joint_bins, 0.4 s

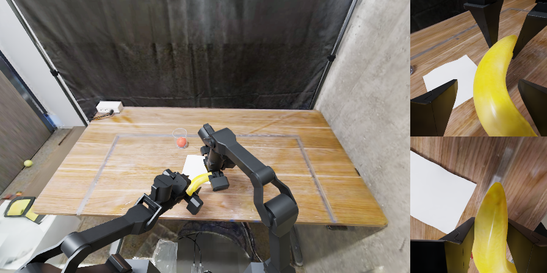R joints 30 112 101 -71 -4 103, 344 -37 122, 8 13 -99, -95 -29 -11, 25. L joints -34 71 27 20 3 11, 303 34 129, 72 -55 -41, -65 -74 -15, 64. Camera -87 -27 790, 70 2 -71, 2 -100 -1

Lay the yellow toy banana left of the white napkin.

128 128 128 128 128 128 0 128 136 129 135 128 128 193
